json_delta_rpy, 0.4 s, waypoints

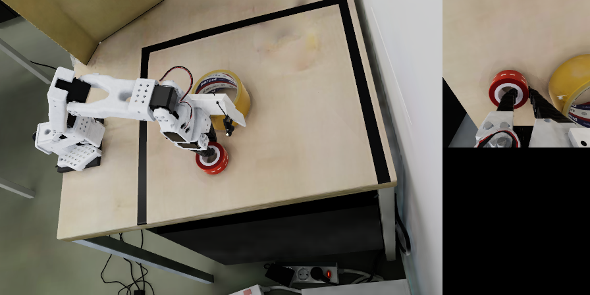R 251 -75 25, 3 -1 -100, 26 97 0, 14. Camera 481 -377 631, -30 43 -85, 94 -4 -35

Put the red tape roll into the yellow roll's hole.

{"arm": {"position": {"x": 4.8, "y": 16.8, "z": 46.1}, "rotation": {"roll": -0.8, "pitch": -3.1, "yaw": 2.0}, "grip": 0.00}}
